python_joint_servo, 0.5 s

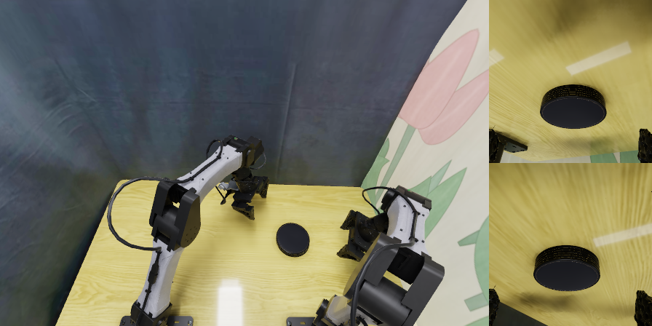R joints -38 85 64 -76 -23 73, 213 -307 120, 15 38 -91, -93 37 1, 93. L joints -32 125 116 -79 24 -95, 329 -53 123, -20 -35 -92, 88 -47 -1, 93. Camera -116 -5 816, 68 -1 -74, 0 -100 1
right.servo_j([-0.655, 1.475, 1.113, -1.334, -0.400, 1.267])
right.gripper.move(0.093)
left.servo_j([-0.563, 2.187, 2.027, -1.381, 0.411, -1.661])
left.gripper.move(0.093)

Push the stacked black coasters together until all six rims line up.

right.servo_j([-0.655, 1.475, 1.113, -1.334, -0.399, 1.267])
right.gripper.move(0.094)
left.servo_j([-0.563, 2.196, 2.027, -1.381, 0.411, -1.661])
left.gripper.move(0.094)
